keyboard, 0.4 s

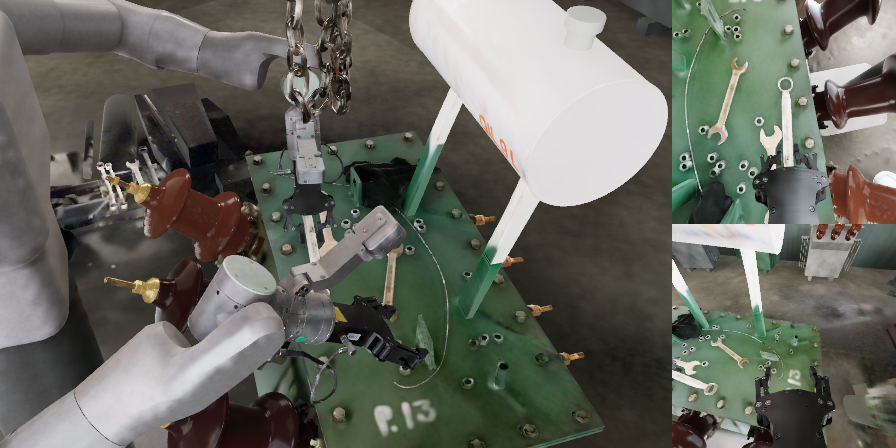R 81 653 544, 73 58 35, 44 -1 -90, 70. L -43 787 878, 6 91 -42, -99 0 -15, 23. Camera 812, 0 66 75, 100 0 0

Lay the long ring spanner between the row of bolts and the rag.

L> r10 w1 x23
